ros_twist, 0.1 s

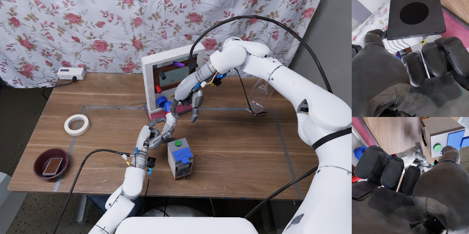R 487 -30 290, -39 -13 -91, -43 -85 31, 52, tips -45 -137 235, -41 -201 236, -13 -144 135, 8 -147 132, 29 -154 129. L 508 34 196, 44 -89 -13, 87 46 -16, 38, tips -62 142 225, -62 191 226, -25 147 126, -5 153 128, 13 161 121. Camera -9 17 968, 59 -1 -81, 1 -100 2

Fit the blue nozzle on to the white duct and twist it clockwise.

right_twist: {linear: {x: 0.000, y: 0.000, z: 0.000}, angular: {x: 0.00, y: 0.00, z: 0.00}}
right_gripper: {position: 0.054}
right_thumb: {thumb_x: 0.000, thumb_y: 0.000, thumb_z: 0.000}
right_index: {index_x: 0.000, index_y: 0.000, index_z: 0.000}
right_middle: {middle_x: 0.000, middle_y: 0.000, middle_z: 0.000}
right_ring: {ring_x: 0.000, ring_y: 0.000, ring_z: 0.000}
right_little: {little_x: 0.000, little_y: 0.000, little_z: 0.000}
left_twist: {linear: {x: -0.006, y: 0.010, z: -0.013}, angular: {x: 0.72, y: -0.11, z: -0.04}}
left_gripper: {position: 0.000}
left_thumb: {thumb_x: 0.000, thumb_y: 0.000, thumb_z: 0.000}
left_index: {index_x: 0.000, index_y: 0.000, index_z: 0.000}
left_middle: {middle_x: 0.000, middle_y: 0.000, middle_z: 0.000}
left_ring: {ring_x: 0.000, ring_y: 0.000, ring_z: 0.000}
left_little: {little_x: 0.000, little_y: 0.000, little_z: 0.000}
